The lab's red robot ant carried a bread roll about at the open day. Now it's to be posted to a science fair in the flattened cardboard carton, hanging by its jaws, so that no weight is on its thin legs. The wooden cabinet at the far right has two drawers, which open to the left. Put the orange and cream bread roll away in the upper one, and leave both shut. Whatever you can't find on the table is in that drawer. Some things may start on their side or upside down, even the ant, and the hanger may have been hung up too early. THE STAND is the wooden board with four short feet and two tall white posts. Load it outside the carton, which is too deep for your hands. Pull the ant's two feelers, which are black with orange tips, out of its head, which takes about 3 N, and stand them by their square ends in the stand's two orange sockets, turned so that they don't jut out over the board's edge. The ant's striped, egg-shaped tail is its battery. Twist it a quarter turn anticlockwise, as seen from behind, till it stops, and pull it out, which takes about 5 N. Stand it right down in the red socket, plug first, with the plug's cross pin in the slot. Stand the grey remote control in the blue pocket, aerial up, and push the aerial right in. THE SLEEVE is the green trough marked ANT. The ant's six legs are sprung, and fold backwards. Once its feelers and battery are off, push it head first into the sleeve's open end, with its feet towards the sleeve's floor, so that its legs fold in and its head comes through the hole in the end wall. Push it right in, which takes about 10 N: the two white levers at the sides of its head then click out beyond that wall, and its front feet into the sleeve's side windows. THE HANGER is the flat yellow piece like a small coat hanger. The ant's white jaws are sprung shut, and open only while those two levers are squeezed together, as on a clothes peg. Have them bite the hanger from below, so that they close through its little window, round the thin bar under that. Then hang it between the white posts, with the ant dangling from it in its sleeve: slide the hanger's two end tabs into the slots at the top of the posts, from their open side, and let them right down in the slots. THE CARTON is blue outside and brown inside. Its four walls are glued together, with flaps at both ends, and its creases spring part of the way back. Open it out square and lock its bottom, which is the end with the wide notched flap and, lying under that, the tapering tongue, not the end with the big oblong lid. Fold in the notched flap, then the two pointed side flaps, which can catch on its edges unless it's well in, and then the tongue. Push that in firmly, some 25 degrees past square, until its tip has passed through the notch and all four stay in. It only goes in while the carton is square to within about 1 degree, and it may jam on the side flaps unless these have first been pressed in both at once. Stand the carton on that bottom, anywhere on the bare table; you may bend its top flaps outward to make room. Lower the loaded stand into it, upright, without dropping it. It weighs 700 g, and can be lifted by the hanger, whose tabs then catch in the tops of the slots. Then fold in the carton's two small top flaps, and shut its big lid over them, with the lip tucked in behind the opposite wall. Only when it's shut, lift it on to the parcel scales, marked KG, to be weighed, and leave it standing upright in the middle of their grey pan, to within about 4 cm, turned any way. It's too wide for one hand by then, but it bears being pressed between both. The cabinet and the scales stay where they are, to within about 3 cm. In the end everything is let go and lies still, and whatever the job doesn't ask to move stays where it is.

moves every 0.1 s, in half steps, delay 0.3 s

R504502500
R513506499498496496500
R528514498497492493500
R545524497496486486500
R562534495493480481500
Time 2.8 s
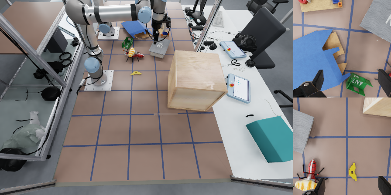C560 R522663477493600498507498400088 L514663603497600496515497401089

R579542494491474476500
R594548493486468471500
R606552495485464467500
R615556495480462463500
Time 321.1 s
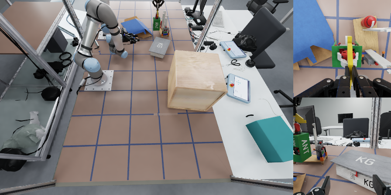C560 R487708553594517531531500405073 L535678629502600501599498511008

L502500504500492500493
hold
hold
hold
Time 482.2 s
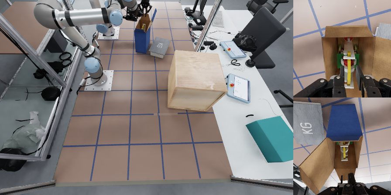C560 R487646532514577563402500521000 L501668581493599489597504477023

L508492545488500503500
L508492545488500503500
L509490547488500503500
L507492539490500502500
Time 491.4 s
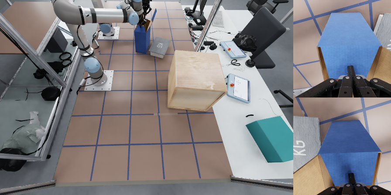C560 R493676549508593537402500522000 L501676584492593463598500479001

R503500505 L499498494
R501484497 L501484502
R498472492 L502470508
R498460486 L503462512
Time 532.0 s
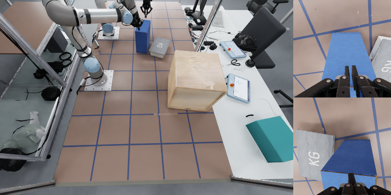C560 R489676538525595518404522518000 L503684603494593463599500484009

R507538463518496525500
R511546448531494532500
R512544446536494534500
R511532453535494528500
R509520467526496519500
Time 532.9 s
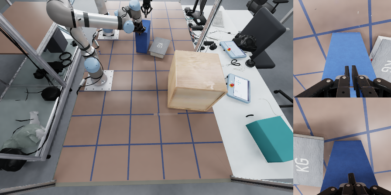C560 R491684530507594534401502516000 L503684603494593463599500483009

hold
hold
hold
hold
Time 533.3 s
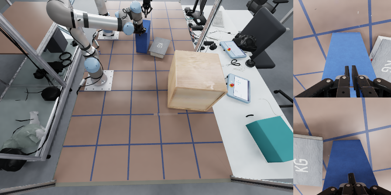C560 R491684529506593537401500516000 L503684603494593463599500483009

R501510506 L500510496500500500492
R502520510 L500520491500500500492
R502528514 L499528487500500500492
R503534516 L498534486
R503534516 L497534484
R502534514 L498534486
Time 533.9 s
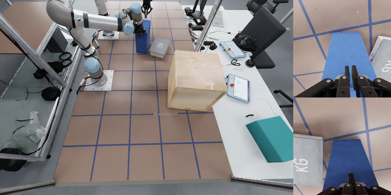C560 R491685530506593537401500516000 L503685603494593463599500483005

R501532513 L498530486
R501528513 L499528487
R501524511 L499524487
R501522513 L499522489
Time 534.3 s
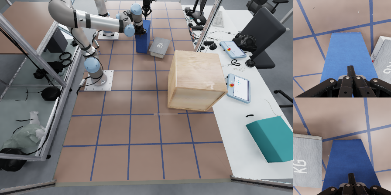C560 R492688531506593537401500516000 L503688601494593463599500483001

R501520511 L499520489
R501518511 L499518489
R501516511 L499516489
R500514509 L499516489
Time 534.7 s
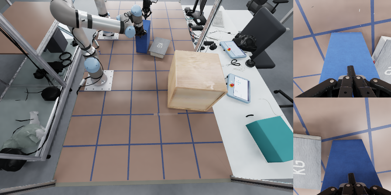C560 R492691533506593537401500516000 L503691600494593463599500483001

R500514509 L500514491
R500512509 L498512492
R499512507 L499512494
R501510506 L499510494
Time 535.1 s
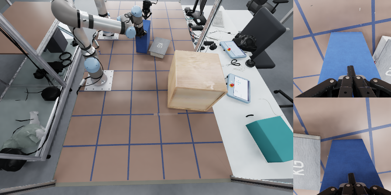C560 R492693534506593537401500516000 L503693599494593463599500483001

R501510506 L499510494
R501510506 L499510494
R500508504 L500508496
R500506504 L499506494
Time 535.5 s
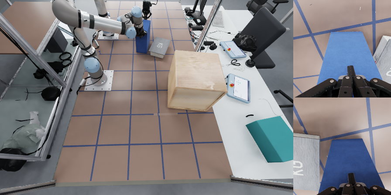C560 R492694535506593537401500516000 L502694598494593463599500483001

R501506506 L499504494
R501504506 L499504494
R502502508 L498504492
R502500508 L500502491
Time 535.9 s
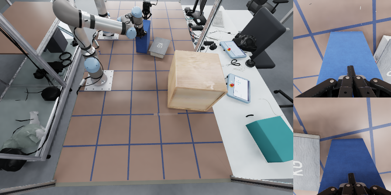C560 R492695535506593537401500516000 L502695597494593463599500483001

R502500510 L500502491
R502500508 L500502491
R502500508 L499502494
R502500504 L500502496
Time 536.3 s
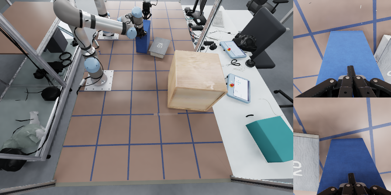C560 R492695536506593537401500516000 L502695597494593463599500483001

R502498504
hold
hold
R501500502 L498502496
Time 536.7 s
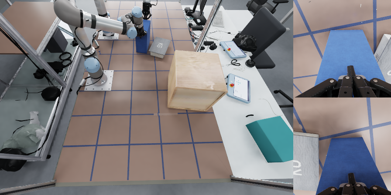C560 R493695537506593537401500516000 L502695596494593463599500483001

R500500504 L500502496
R501500506 L499502494
R501500506 L499500494
R501500506 L499500494
R501500506 L499500494
R502500508 L498500492
R502500508 L498500492
R499500507 L497500493
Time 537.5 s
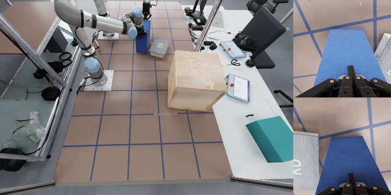C560 R493695538506593537401500517000 L502695595494593463599500484001

R499498507 L497500493
R499498507 L496500491
R499498507 L496500491
R499498507 L496500491
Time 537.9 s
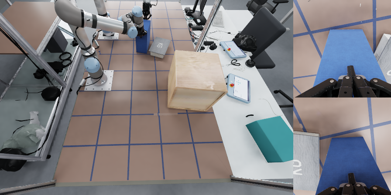C560 R493696538506593536401500517000 L502695595494593464599500484001

R499498507 L497500493
R499498507 L497500493
R499498507 L496500491
R499498507 L496500491
R499498507 L496500491
R499498507 L496500491
R499498507 L496500491
R499498507 L496500491
R499486507 L497488493
R499474507 L496476491
R499462507 L497464493
R502452508 L498454492
R500446509 L498450492
R499444507 L498448492
R499448507 L498452492
R499458507 L497464493
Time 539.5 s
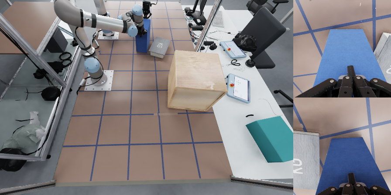C560 R493693538506593536401499517000 L502692595494593464599500484001

R499470507 L497474493
R499480507 L497484493
R499486507 L497490493
R499490507 L497494493
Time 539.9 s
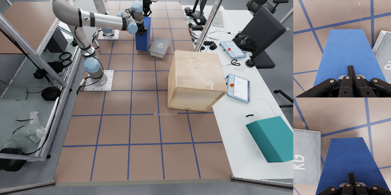C560 R493688538506593536401499517000 L502687595494593464599500484001

R499492507 L498496492
R499492507 L498496492
R499492507 L498496492
R499492507 L498496492
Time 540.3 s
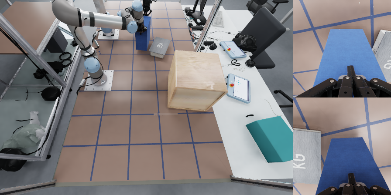C560 R493686538506593536401499517000 L502686595494593464599500484001

R499492507 L497496493
R501492506 L497496493
R501492506 L497498493
R501492506 L497498493
R501492506 L497498493
R499492507 L498498492
R499480507 L498486492
R499468507 L498474492
R501458506 L498462492
R499450507 L498452492
R499446507 L497448493
R499444507 L497448493
R499444507 L497446493
R499446507 L497450493
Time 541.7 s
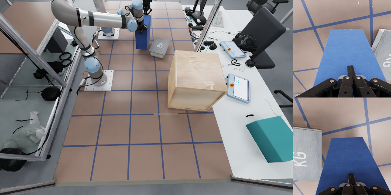C560 R493683538506593536401500517000 L502682595494593464599500484001

R509452505 L508456489
R519458502 L517462485
R528462498 L527466483
R535466495 L533470480
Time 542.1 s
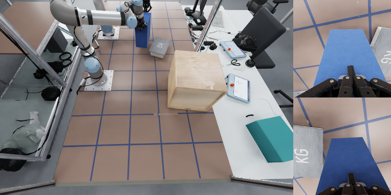C560 R493677538506593536401499517000 L502676595494593464599500484001

R539470493 L536472479
R540470492 L538472478
R539474493 L536476479
R539480493 L538482478
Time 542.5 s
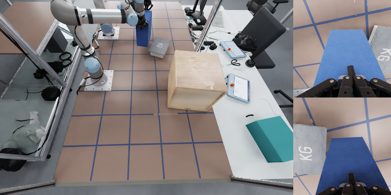C560 R496673537506593536401500517000 L505672594494593464599500484001

R540486492 L540486477
R542490491 L542492476
R545492492 L544494475
R547494491 L544496475
